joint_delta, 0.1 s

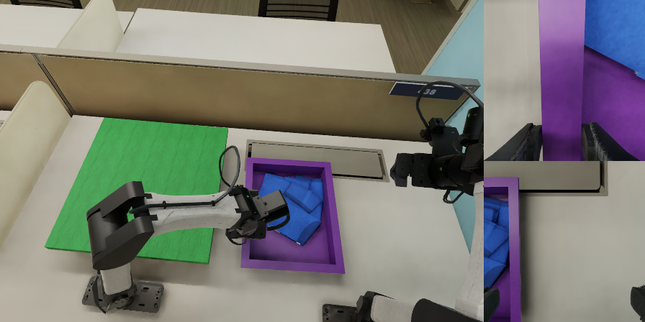R joints -13 77 98 -84 -7 -13, 276 -352 315, 46 1 -89, 2 -100 0, 81. L joints -62 106 72 -48 -11 -64, 200 7 62, 23 -4 -97, 5 -100 5, 23. Camera -92 12 858, 55 3 -84, 10 -99 3

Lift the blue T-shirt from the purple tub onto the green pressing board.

L503514527441515491514
